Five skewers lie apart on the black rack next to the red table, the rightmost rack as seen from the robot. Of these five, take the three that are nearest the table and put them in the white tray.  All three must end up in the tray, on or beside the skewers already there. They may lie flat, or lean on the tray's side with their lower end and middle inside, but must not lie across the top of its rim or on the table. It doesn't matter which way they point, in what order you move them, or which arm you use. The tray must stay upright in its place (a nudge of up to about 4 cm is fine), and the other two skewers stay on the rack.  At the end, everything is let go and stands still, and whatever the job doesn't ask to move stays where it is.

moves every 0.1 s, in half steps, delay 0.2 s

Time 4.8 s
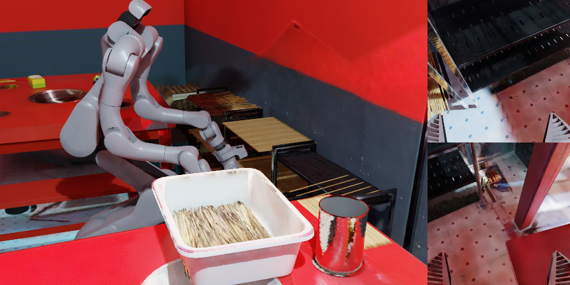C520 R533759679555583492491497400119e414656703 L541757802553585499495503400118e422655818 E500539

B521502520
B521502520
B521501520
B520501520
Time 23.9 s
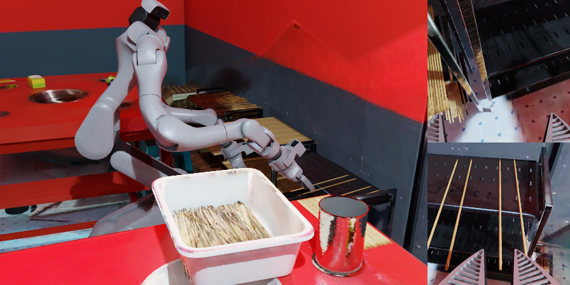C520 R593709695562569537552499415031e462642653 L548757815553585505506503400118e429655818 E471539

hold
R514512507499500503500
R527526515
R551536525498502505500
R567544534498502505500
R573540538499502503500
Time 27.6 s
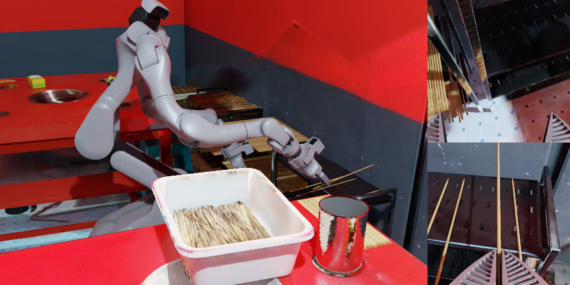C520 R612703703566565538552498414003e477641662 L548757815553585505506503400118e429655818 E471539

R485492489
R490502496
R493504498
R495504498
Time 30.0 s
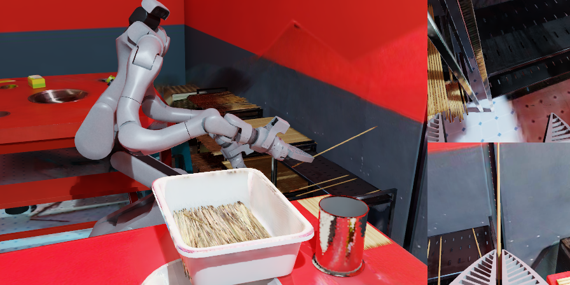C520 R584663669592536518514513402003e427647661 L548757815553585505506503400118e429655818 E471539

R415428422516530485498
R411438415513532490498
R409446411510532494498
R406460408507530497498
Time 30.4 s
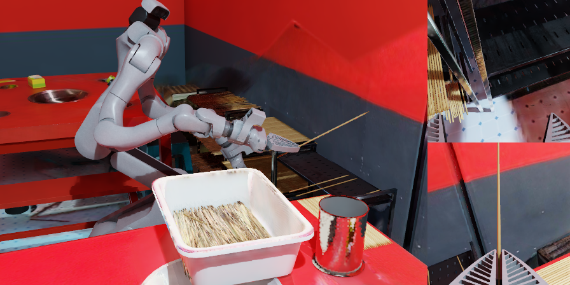C520 R570650654596527503497521402003e411646670 L548757815553585505506503400118e429655818 E471539

R402470405505530502498
R400482404503530507498
R400490404500528511498
R399502402497526514498
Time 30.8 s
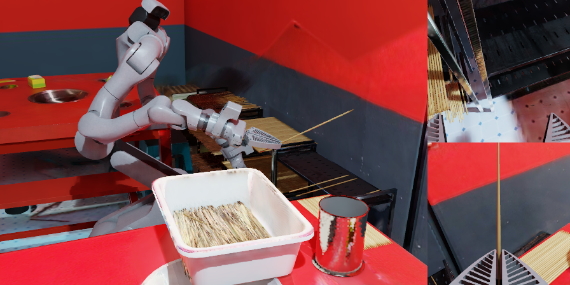C520 R551641634595527483476524406003e399643677 L548757815553585505506503400118e429655818 E471539

R400508404495526515498
R400510404496526517498
R397510403496524517498
R399514402497524519498
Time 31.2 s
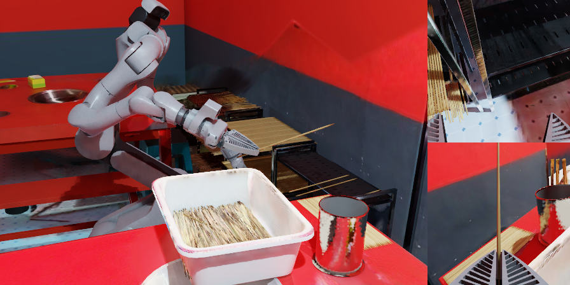C520 R528641611586536463455517412003e391637679 L548757815553585505506503400118e429655818 E471539

R396518401497526520498
R402540410501522525498
R408562418505520530498
R425586439509514535498
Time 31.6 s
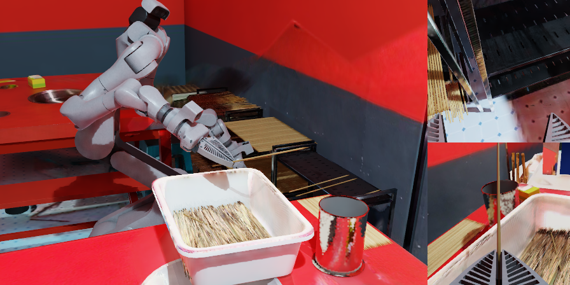C520 R510645593574546451441510420003e386632675 L548757815553585505506503400118e429655818 E471539

R441598459512508536498
R464598480514504531498
R477592492515500528498
R487576499511498523498e504468449
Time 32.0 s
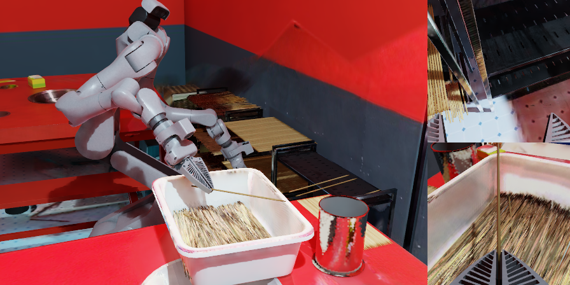C520 R497664584557566450433502426003e386626664 L548757815553585505506503400118e429655818 E471539

R492562501509498518498e500464457
R494542500507500512498
R497530497504500509498
R499516498
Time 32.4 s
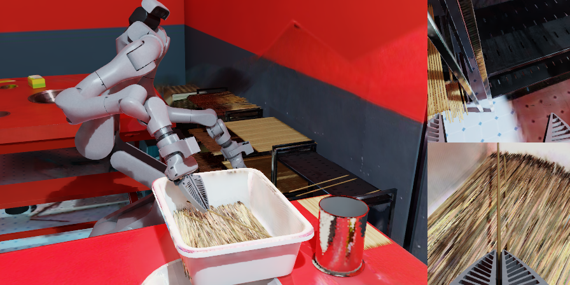C520 R494677584548576456434499425003e387622656 L548757815553585505506503400118e429655818 E471539

R500506500e497490493
Re496490495
hold
R504500500
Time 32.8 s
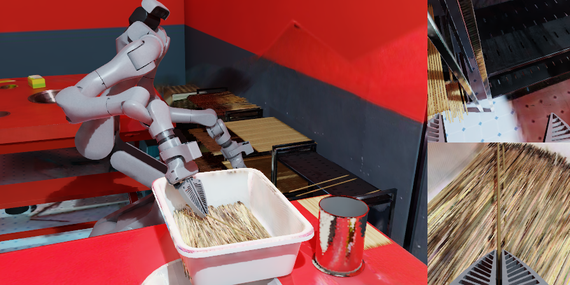C520 R494679584546578457434497425003e387620654 L548757815553585505506503400118e429655818 E471539

R505500502
hold
hold
R502500499502502499530
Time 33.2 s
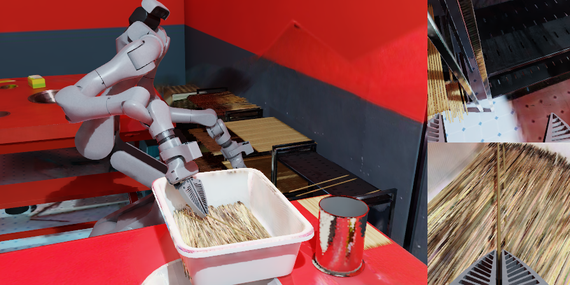C520 R494679584546578457434498425003e387620654 L548757815553585505506503400118e429655818 E471539

R502500499502502499530
R501498497500500500521
hold
hold
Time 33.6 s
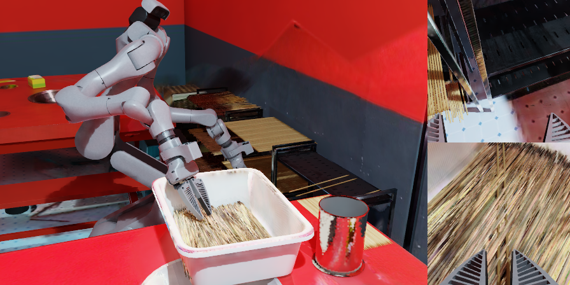C520 R494680585546578457434498425031e387620654 L548757815553585505506503400118e429655818 E471539

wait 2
R503474497494500491500
R507450495490502485500
R515418500485502474500
R528396506480500465500
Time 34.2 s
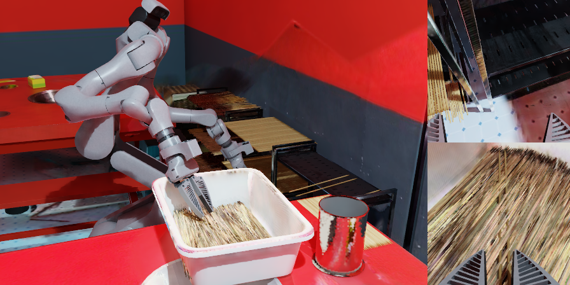C520 R495675584550574455434499425031e386621658 L548757815553585505506503400118e429655818 E471539

R547392527482496460500
R563392544485492456500
R579418564492488462500
R591446583496482467500
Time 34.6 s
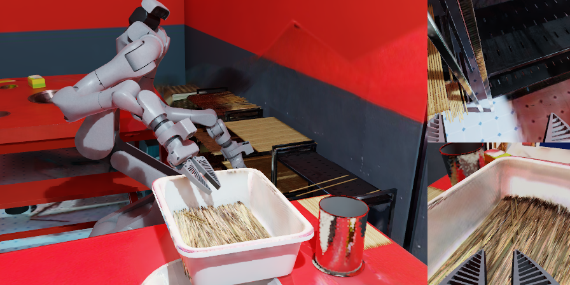C520 R505653588569552449438506422031e382626671 L548757815553585505506503400118e429655818 E471539

R599468592500478474500
R598482595505478479500
R599488594503478481500
R602488595503476481500
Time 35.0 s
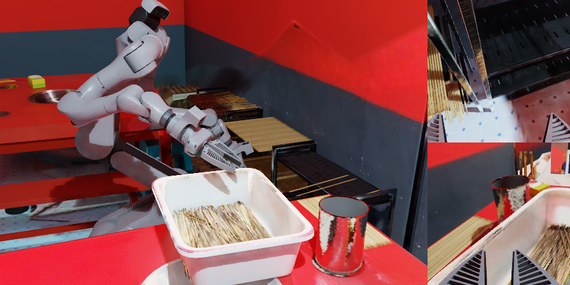C520 R526647609584538462453518413031e386633680 L548757815553585505506503400118e429655818 E471539

R603488597503474481500
R600492596502476484500
R599502594501474487500
R599508594500472489500
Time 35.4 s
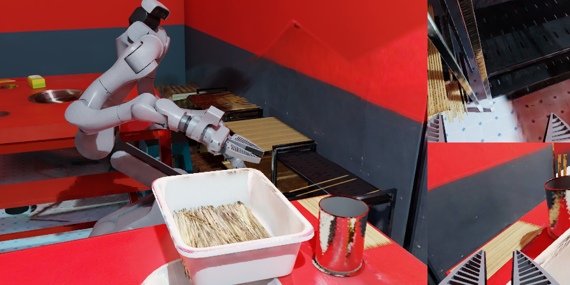C520 R543647627592530477469524408031e392638679 L548757815553585505506503400118e429655818 E471539

R598524590496470495500
R598534590493468498500
R593548584491468504500e576526448
R589558579488468509500e585522443
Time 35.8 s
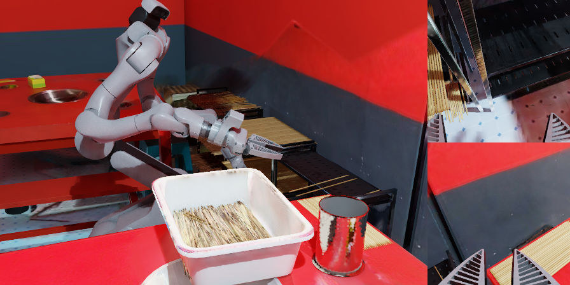C520 R562654647596528497490523403031e402643673 L548757815553585505506503400118e429655818 E471539

R582574577484466515500
R577582571481466518500
R573590564480466521500
R572592558477466522500
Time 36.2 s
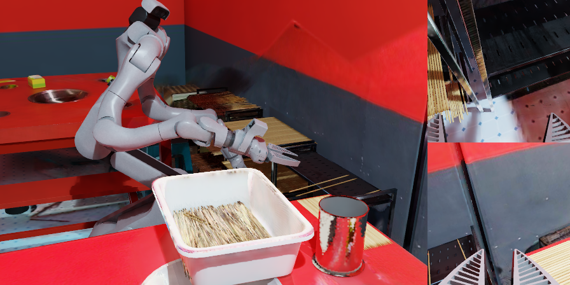C520 R577670664591538516512515402031e419645661 L548757815553585505506503400118e429655818 E471539

R573592553477466522500
R574588550477466522500
R569574539478472520500
R569556529480476514500
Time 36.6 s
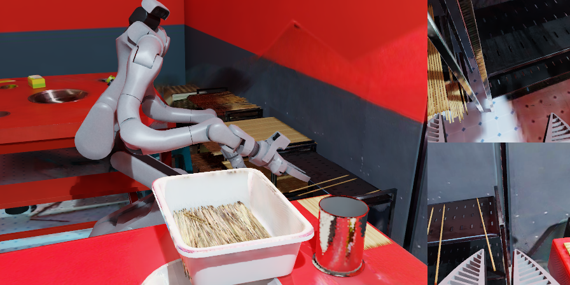C520 R587694679576557532535506406031e440643651 L548757815553585505506503400118e429655818 E471539

R559538524485480510500
R553526515488486509500
R540516510491490506500
R532508509494492502500
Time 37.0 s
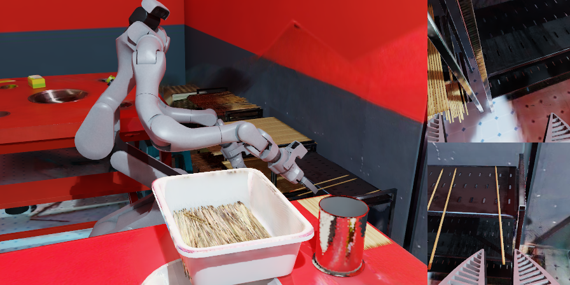C520 R596707685564568536549500413031e459640650 L548757815553585505506503400118e429655818 E471539

R519500505
R512492504
R508494503
R505496502
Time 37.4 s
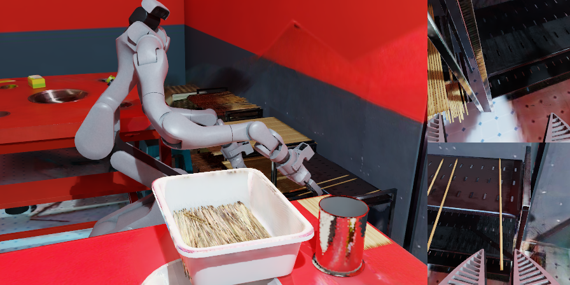C520 R599709686562570536551499414031e466639651 L548757815553585505506503400118e429655817 E471539

R503496503
R503496503
R503496503
R503498503
R503498503
R503498503
R503498503
R503496503
R503498503
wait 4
R514512507498500501500
R527524513497500503500
R550536523497502503500
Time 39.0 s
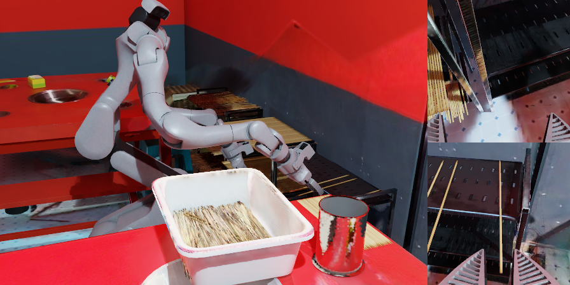C520 R600710687561570536552498414031e469639653 L548757815553585505506503400118e429655817 E471539

R566544530497502503500
R568544536499500503500
R567538534499500503500
R556532527
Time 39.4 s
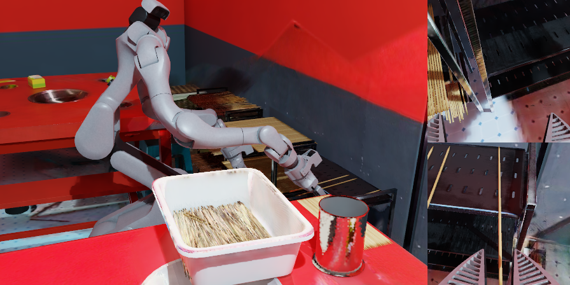C520 R609721691559574533552498414031e478639661 L548757815553585505506503400118e429655818 E471539

R546524525
R530518516
R520514513
R511506506
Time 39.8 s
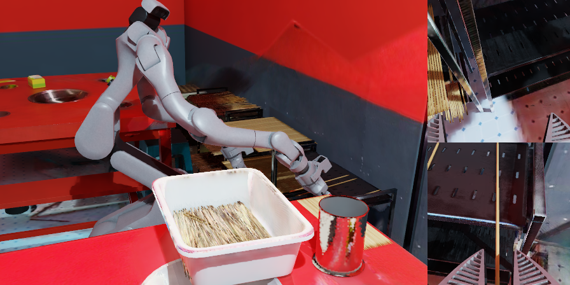C520 R617728695558574533551498414031e488638670 L548757815553585505506503400118e429655817 E471539

R504500505
hold
hold
hold
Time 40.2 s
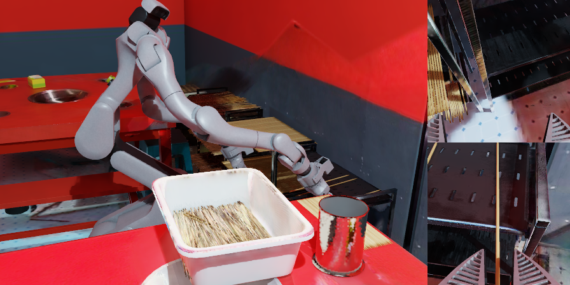C520 R619728696558574533551498414031e490637673 L548757815553585505506503400118e429655817 E471539

hold
R500500500500500500469
R500500500500500500469
R500500500500500500488
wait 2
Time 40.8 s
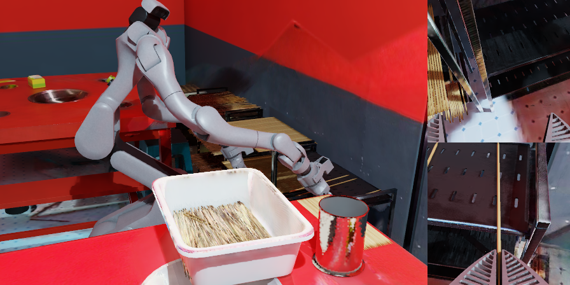C520 R619728696558574533552498414003e489638672 L548757815553585505506503400118e429655817 E471539

hold
R499480498501500497498
R499460496502500495498
R489434487504500494498
R483418483506500493498
R479416474506500493498
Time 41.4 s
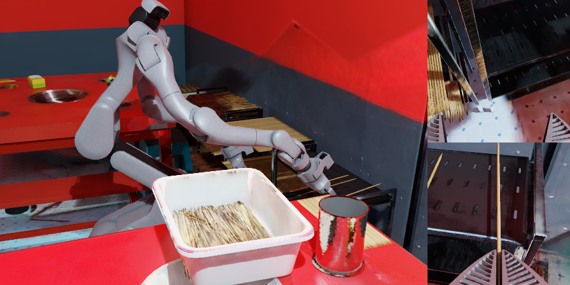C520 R619719697561571535552497415003e487638668 L548757815553585505506503400118e429655817 E471539

R476424471506500493498
R478448477504500494498
R480470482503500497498
R486490491
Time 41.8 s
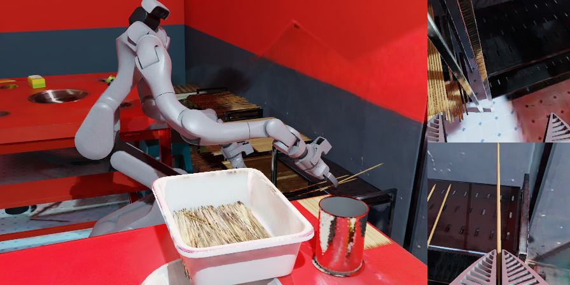C520 R617702693566565538552498415003e480638660 L548757815553585505506503400118e429655818 E471539

R491500495
R495504498
R497504497
R497504497
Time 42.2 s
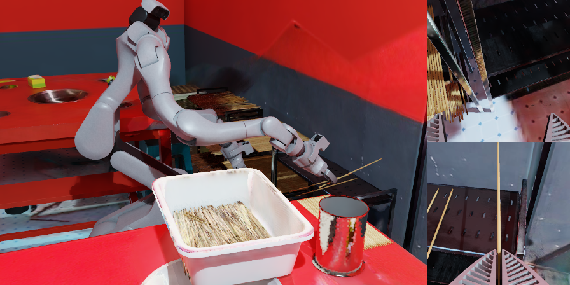C520 R616700692566564539552498415003e477638657 L548757815553585505506503400118e429655818 E471539

R497504497
R497504497
R497502497
R497502497
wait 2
R482484488506506498498
R469468476509510494498
R442458461509518490498
R425448452513522489498
R407446449515524488498
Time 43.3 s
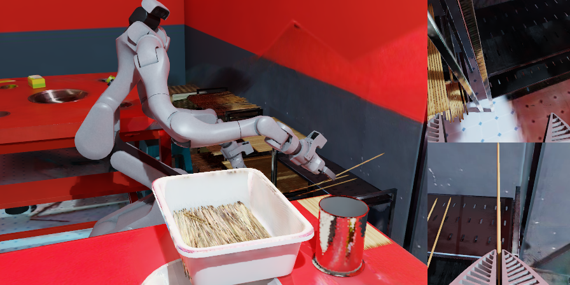C520 R613690687573558536545500410003e468640655 L548757815553585505506503400118e428655817 E471539

R402444446516528487498
R397444450518528486498
R397442450518528486498
R404434447520528486498
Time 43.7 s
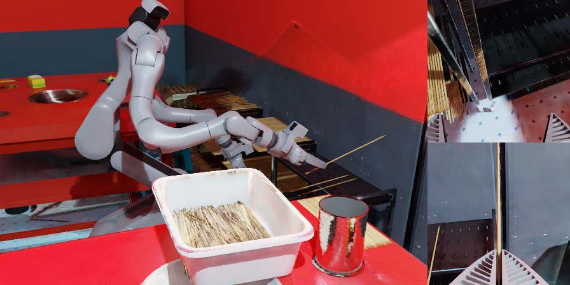C520 R597673673586544526526506404003e444644654 L548757815553585505506503400118e428655817 E471539

R408430446519528484498
R407432438518530485498
R405434432516532487498
R402442427514532492498
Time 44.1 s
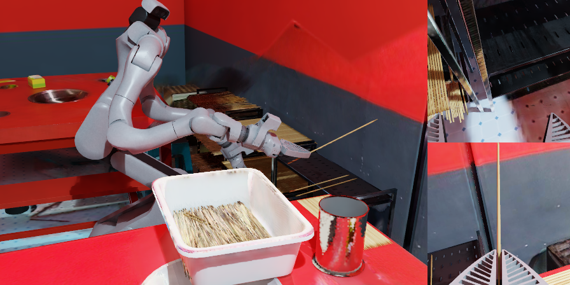C520 R580657661594531513508516402003e421646662 L548757815553585505506503400118e428655817 E471539

R403448422512530493498
R401462417508530499498
R398470411505530502498
R398484409503530507498
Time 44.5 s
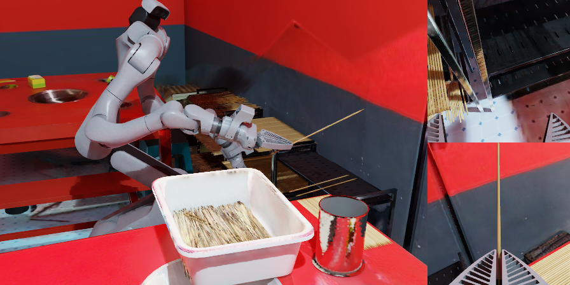C520 R562644644597525494487524404003e405644673 L548757815553585505506503400118e428655818 E471539

R397494407500528511498
R399504407497526514498
R400510404496526517498
R400512404497526519498
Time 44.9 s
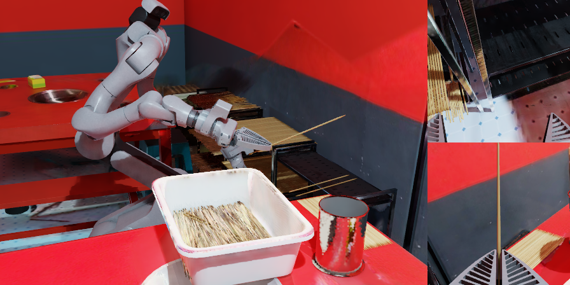C520 R542641624592530475467522408003e395640678 L548757815553585505506503400118e429655818 E471539

R401512406497526519498
R401516406497526519498
R401520406497524520498
R403546411502522527498
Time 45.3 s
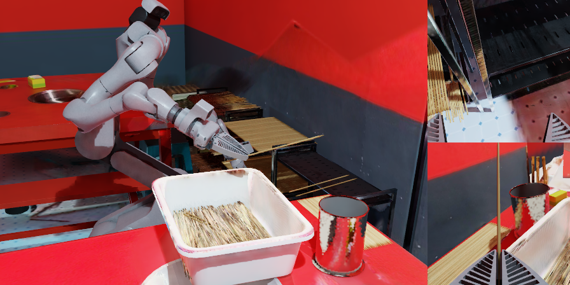C520 R522642604581540457449515415003e388634676 L548757815553585505506503400118e429655818 E471539

R408568420506520532498
R426586443509514535498
R442598462511508534498
R463598482514502531498
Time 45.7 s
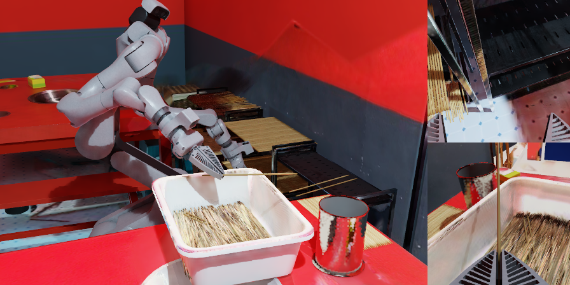C520 R504654588565556448435506424003e386629669 L548757815553585505506503400118e429655818 E471539

R476592492515500528498
R487576499511498523498
R492562501509498518498e505472459
R494544502507500512498e498472468
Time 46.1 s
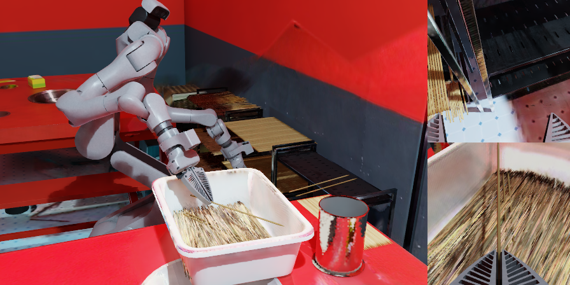C520 R497673585552572454433500425003e387625659 L548757815553585505506503400118e429655818 E471539

R493530498504500509498
R498516501
R500506500
hold
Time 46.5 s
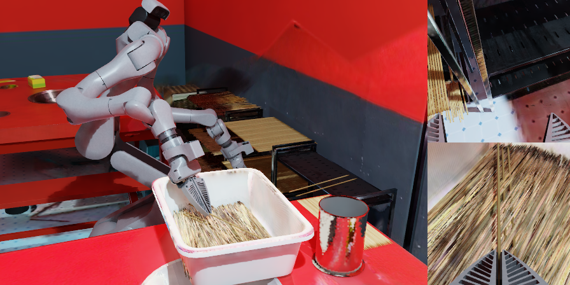C520 R496679586547577457434498425003e388621655 L548757815553585505506503400118e429655818 E471539

hold
hold
R500502500501500502530
R500502500501500502530
R500500500500500500521
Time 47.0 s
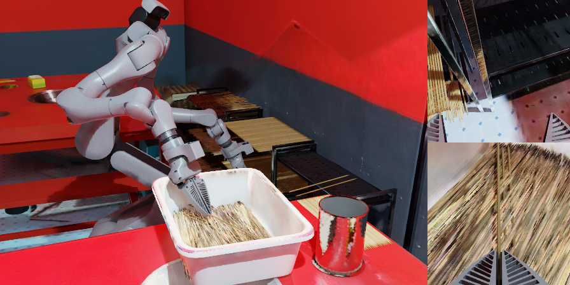C520 R496680586546578457434498425011e388621654 L548757815553585505506503400118e429655818 E471539

R499502503
hold
hold
hold
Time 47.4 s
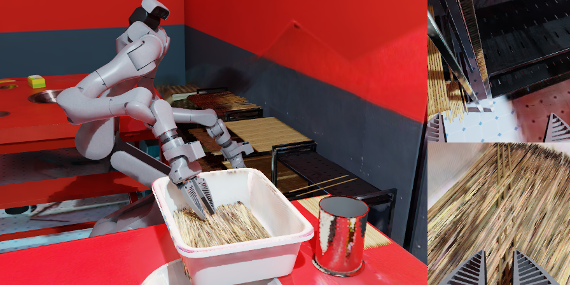C520 R496680586546578458434498425031e389621654 L548757815553585505506503400118e429655818 E471539

R499478498
R499458498
R498430501497500499500
R495412504497500497500e473436476
R492410507494498496500e463434489
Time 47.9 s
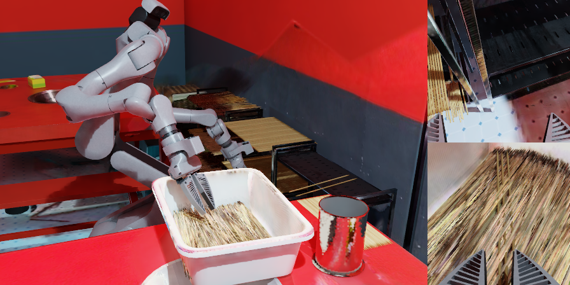C520 R497672586547577457433499426031e387617652 L548757815553585505506503400118e429655818 E471539

R487416505491500495500
R488434509493500492500
R488446507493500492500
R492462507495500493500e472476517
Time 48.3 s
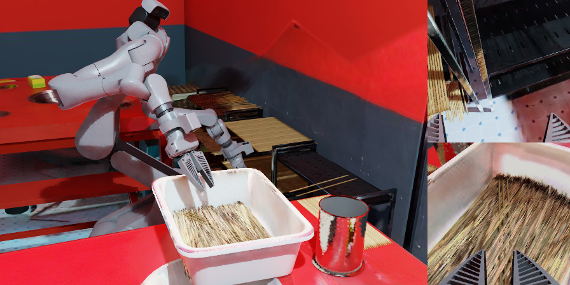C520 R495655587551572453434498425031e382609651 L548757815553585505506503400118e429655818 E471539

R492474507e475474514
R493486498
R497494499
hold
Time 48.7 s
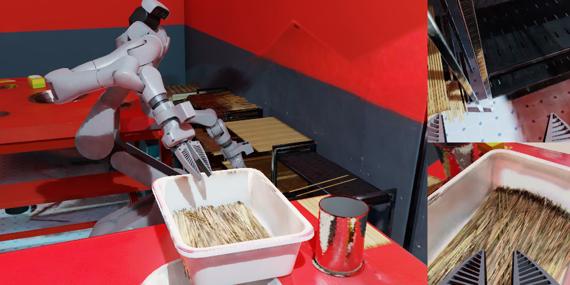C520 R494649588553570452434499425031e379606654 L548757815553585505506503400118e429655818 E471539

hold
hold
hold
hold
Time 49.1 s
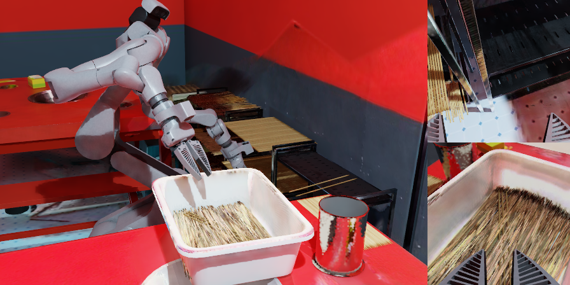C520 R494649588553570452434499425031e379606654 L548757815553585505506503400118e429655818 E471539

hold
hold
hold
hold
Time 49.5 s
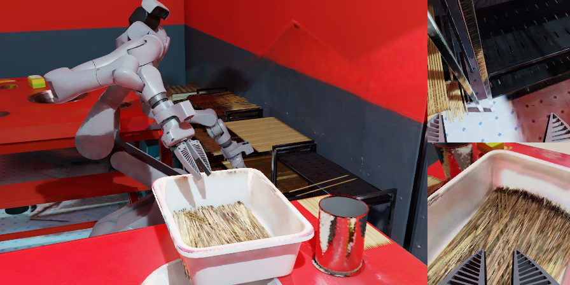C520 R494649588553570452434499425031e378606654 L548757815553585505506503400118e429655818 E471539

hold
hold
hold
hold
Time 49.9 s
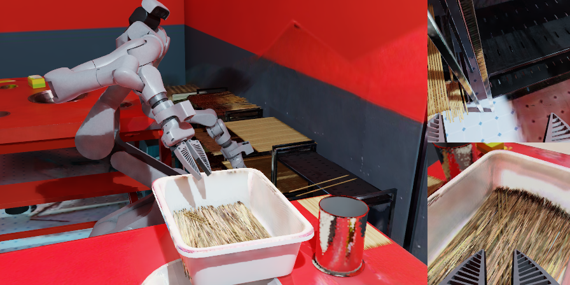C520 R494649588553570452434499425031e378606654 L548757815553585505506503400118e429655818 E471539

done
